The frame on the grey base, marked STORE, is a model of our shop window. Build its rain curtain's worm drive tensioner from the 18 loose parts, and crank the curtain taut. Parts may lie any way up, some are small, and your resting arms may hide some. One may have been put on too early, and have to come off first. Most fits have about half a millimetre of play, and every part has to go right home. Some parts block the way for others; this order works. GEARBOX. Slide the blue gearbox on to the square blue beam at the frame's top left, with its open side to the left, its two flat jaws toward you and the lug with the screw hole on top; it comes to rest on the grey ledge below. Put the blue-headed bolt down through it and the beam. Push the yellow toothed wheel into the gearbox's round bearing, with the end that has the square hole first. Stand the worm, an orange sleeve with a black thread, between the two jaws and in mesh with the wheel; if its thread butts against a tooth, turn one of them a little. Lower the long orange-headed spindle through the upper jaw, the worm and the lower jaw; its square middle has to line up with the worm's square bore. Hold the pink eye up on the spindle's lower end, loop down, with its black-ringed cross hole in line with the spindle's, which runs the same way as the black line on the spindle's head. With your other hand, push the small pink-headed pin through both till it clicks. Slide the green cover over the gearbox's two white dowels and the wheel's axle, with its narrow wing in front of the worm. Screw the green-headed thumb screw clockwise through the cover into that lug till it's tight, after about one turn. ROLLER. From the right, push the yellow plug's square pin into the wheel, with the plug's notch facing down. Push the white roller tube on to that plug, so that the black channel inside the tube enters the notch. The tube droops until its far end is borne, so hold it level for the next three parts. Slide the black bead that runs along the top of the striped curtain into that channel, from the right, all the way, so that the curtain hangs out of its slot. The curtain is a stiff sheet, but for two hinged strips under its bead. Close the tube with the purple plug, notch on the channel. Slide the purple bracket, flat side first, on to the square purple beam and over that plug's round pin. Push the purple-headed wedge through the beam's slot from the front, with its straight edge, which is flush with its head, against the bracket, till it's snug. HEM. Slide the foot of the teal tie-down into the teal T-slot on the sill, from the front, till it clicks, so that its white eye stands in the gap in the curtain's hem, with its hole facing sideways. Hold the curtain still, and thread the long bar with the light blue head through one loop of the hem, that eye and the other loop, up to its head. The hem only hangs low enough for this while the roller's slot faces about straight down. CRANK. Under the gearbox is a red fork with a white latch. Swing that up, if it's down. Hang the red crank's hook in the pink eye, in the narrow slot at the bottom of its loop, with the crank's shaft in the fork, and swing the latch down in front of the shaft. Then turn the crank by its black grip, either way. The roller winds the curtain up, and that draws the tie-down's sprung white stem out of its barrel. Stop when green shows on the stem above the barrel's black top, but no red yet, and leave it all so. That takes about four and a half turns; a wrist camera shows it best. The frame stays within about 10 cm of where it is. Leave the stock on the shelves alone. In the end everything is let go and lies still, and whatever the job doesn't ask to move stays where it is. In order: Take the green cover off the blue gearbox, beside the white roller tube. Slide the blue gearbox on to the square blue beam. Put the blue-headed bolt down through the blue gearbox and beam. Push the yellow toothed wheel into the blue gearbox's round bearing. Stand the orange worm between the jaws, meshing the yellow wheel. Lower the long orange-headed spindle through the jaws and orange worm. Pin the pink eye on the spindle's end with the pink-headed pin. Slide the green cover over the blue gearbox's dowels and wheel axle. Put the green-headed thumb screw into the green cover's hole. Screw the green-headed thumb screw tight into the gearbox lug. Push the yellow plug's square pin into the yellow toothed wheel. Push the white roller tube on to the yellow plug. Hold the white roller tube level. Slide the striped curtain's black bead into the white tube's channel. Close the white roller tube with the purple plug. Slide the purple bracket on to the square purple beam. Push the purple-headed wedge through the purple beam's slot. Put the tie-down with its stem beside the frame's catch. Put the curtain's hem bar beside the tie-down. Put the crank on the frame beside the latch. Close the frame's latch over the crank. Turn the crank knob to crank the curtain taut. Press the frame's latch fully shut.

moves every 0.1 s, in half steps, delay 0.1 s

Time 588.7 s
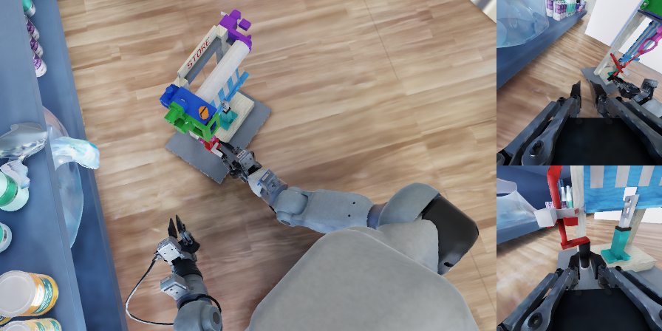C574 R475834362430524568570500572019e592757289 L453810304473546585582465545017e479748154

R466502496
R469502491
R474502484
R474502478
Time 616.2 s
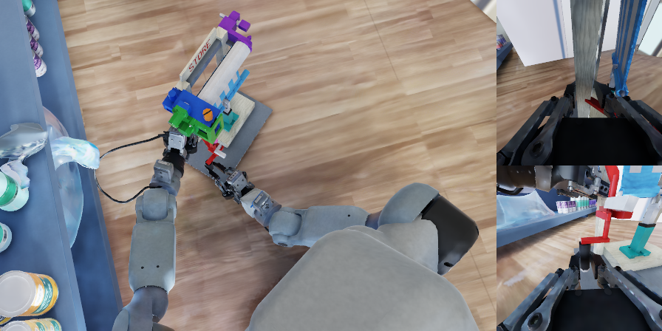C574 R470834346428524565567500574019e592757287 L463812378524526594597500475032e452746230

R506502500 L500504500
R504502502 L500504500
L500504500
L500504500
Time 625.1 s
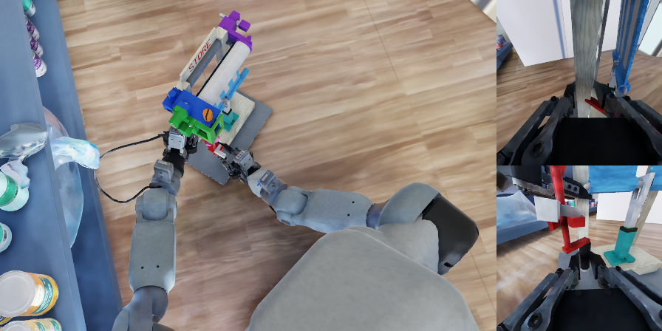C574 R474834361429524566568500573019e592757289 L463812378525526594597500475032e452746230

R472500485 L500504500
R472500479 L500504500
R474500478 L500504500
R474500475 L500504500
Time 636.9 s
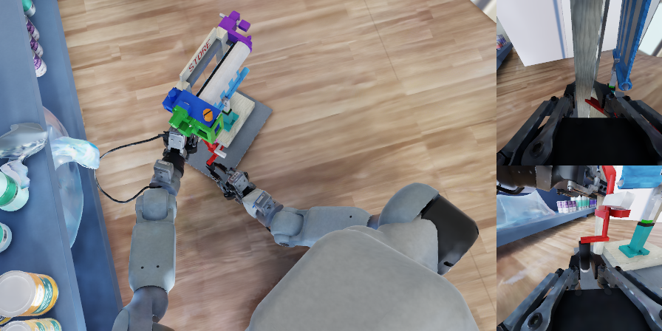C574 R471834346427524564566500575018e593757286 L463812378525526594597500475032e452746230

R506500492 L500504500
R506500489 L500504500
R503500489 L500504500
R504500493 L500504500
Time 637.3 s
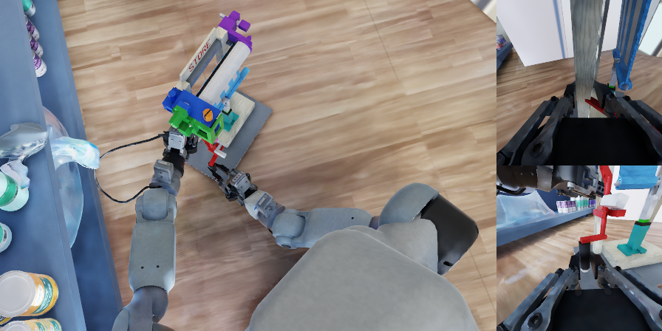C574 R473834345428524565567500574018e594756285 L463812378525526594597500475032e452746230

R509500497 L500504500
R509500497 L500504500
R504500499 L500504500
L500504500
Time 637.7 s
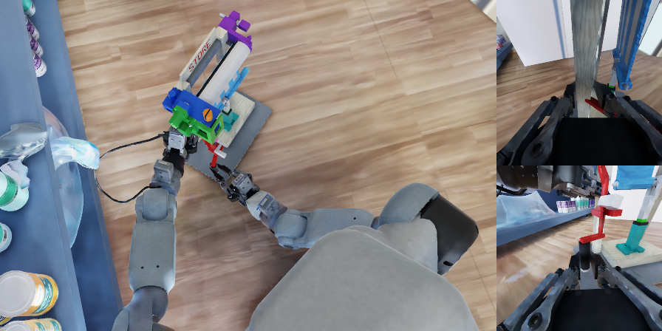C574 R474834345428524565567500574018e595756285 L463812378525526594597500475032e452746230

L500504500
L500504500
L500504500
L500504500
L500504500
L500504500
L500504500
L500504500
L500504500
L500504500
L500504500
R500500500500500500520 L500502500499500501517
R500500500500500500520 L500500500499500501517
R501500501500500500517 L500500500499500501515
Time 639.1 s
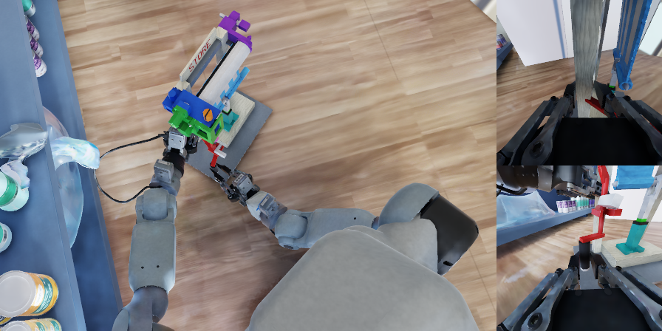C574 R475836343428526564566500575032e595756285 L463812378524526593597500475044e452746230

R494488511501502501506 L501500499500500500505
R494486511
R495490510
R497496506
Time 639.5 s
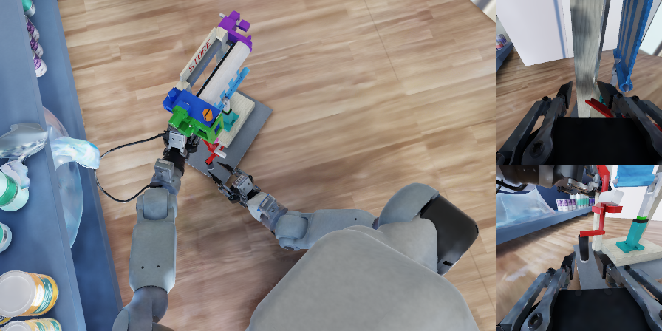C574 R474835344428525565567500574037e596756285 L463812378524526594597500475048e451746230

R500498503
hold
hold
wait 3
R513494496500496500482 L495496486
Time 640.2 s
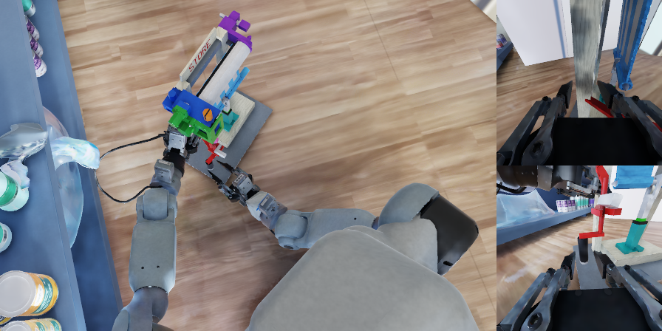C574 R474835344428525565567500574037e597755286 L463812378524526593597500475048e451747228

R526488495500492500482 L491492470
R545474496499488499487 L490490463
R554460496499486499500 L494486467
R538468497499490499500 L499486482
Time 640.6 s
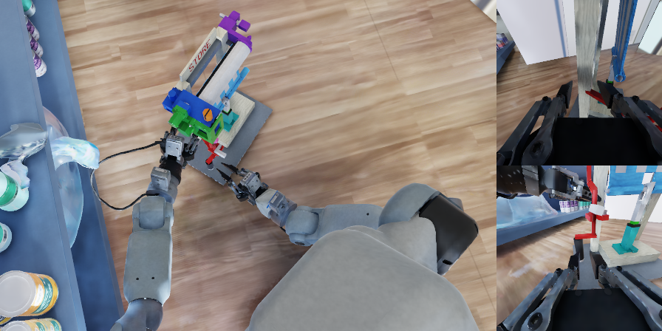C574 R482830344424526559561499579021e605751288 L461811371524527593597500475048e449747223

R526458495 L496488490507496490500
R520440492496496498500e552464500 L495486494515490481500
R521444499e550466500 L492496494513490482500
R507438502497498500500 L488494487513490482500e514510495
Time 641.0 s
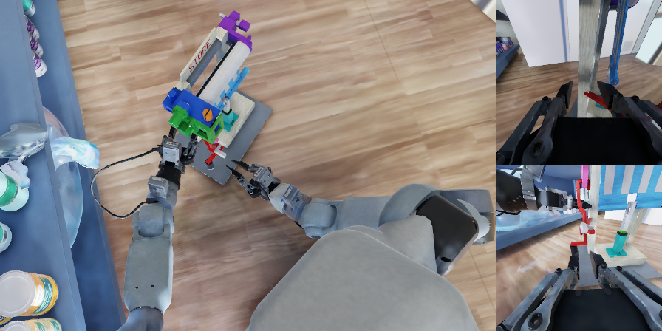C574 R487821344423528557559500581021e616744291 L461808369522517596597493479048e450749219

R497436500 L481482485518488478500e513508491
R494442503499500499500 L486492483512492483500
R480464508 L484494480510490482500
R470476515 L479476481515488481500
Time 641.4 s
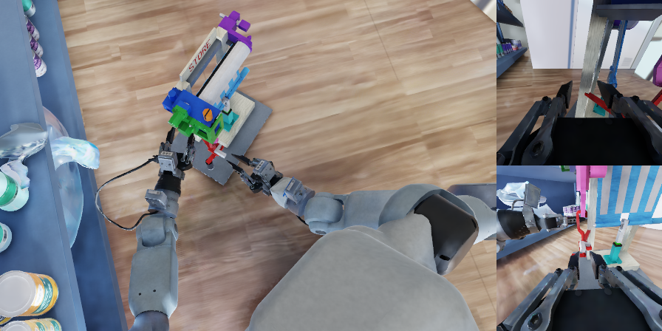C574 R486812344423530556559500581021e620741292 L457804366517504598597482484048e453751217

R470480517 L479482481512490483500
R481486509 L484486483510494488500
R493496501 L482486487509494489500
L485492487506494492500
